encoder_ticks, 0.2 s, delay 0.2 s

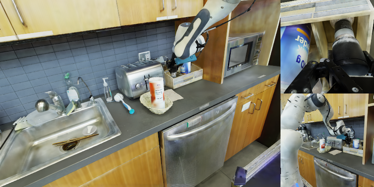R joints 6 29 -9 -109 -7 167 16, 753 -34 129, 49 -10 -86, 20 98 0, 55. Camera -36 613 435, 83 -37 -42, -46 -88 -14
2115,2375,1946,812,1971,3953,2231,55

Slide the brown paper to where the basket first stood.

2116,2374,1946,809,1971,3951,2231,70
